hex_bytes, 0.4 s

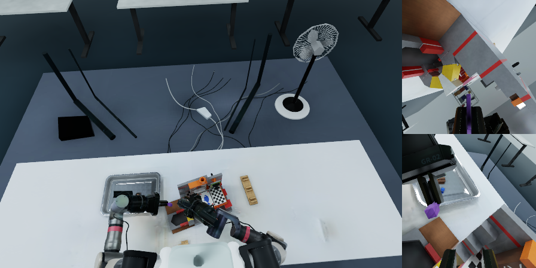R -99 1221 425, -66 48 58, 41 -41 81, 26. L -215 1273 431, 87 46 18, 13 -57 81, 3. Camera 1426, -1 82 57, 100 2 0

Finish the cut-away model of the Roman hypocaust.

8A76058A39438794DB753800800800800800800FFF
